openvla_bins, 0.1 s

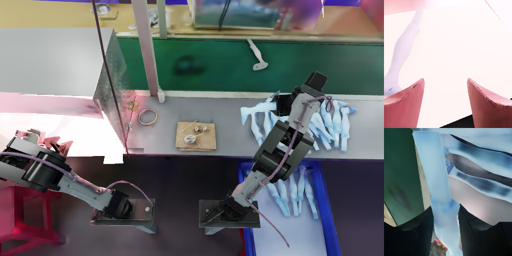R 335 -89 910, 2 -4 100, 5 100 4, 31. L -508 48 878, 31 -72 62, 95 28 -16, 56. Camera 885, 2 -48 -88

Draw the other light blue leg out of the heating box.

148 126 132 129 131 134 0 110 127 132 118 126 131 165
